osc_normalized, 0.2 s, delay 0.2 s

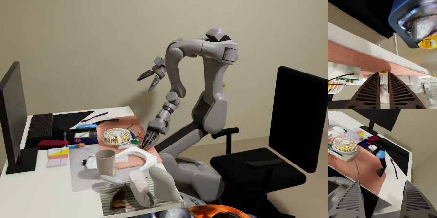R 369 -263 227, 78 2 -63, 31 -88 36, 119. L 512 225 20, 67 47 -57, -58 82 0, 21. Camera 962 1748 820, -32 -88 -34, -94 34 0

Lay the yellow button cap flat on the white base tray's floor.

[0.000, 0.000, 0.000, 0.000, 0.000, 0.000, -0.97, 0.003, 0.000, -0.009, 0.000, 0.000, 0.000, 0.65]
